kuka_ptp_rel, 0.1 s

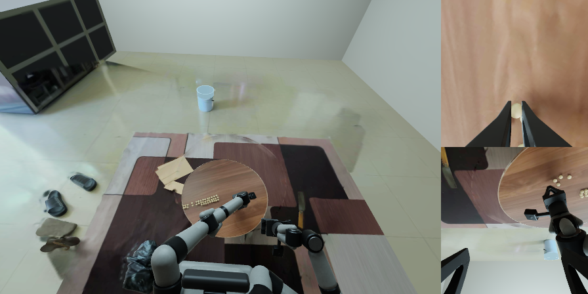R joints 49 77 111 -141 19 -68 -90, 278 -256 335, 57 -2 -82, 1 100 -2, 89. L joints -41 -30 -44 -32 -23 59 -40, 511 -132 33, 14 -9 -99, -91 -39 -10, 9. Camera -82 5 1218, 69 1 -72, 6 -100 4

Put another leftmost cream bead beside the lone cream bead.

R: GRIP(89.0)
L: PTP_REL {A1 0.56, A2 -0.58, A3 1.63, A4 0.78, A5 -2.18, A6 -0.55, A7 -0.12}
L: GRIP(2.8)
